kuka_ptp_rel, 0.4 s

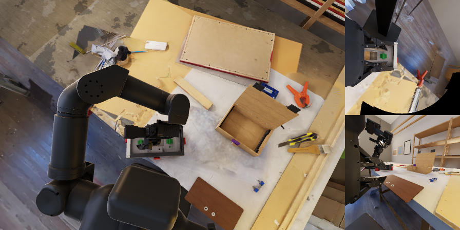R joints 111 -19 -19 -128 -93 5 63, 9 -280 67, 89 39 -24, -20 -16 -97, 29. L joints 63 170 55 -104 5 -77 -71, 232 142 112, -19 47 -86, 92 40 2, 40. Camera 158 -38 957, 27 9 -96, 36 -93 1

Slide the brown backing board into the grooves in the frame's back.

R: PTP_REL {A1 -4.82, A2 0.57, A3 6.62, A4 5.73, A5 -0.22, A6 -3.50, A7 5.32}
R: GRIP(30.0)
L: GRIP(40.3)
